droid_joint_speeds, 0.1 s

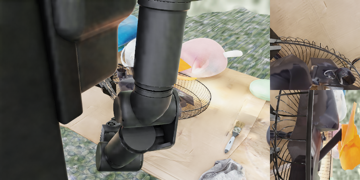R joints 10 -2 58 -42 -9 -43 -42, 236 8 20, 93 15 -33, 16 -99 -1, 48. L joints 41 19 -23 -128 88 -2 58, 205 111 118, 38 -19 -91, 80 -42 42, 5. Camera -496 -546 756, 65 52 -55, 62 -79 0

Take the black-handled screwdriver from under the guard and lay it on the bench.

[-0.01, -0.01, 0.00, -0.02, -0.03, 0.02, 0.01, 0.56, 0.00, 0.00, 0.00, 0.00, 0.00, 0.00, 0.00, 1.00]
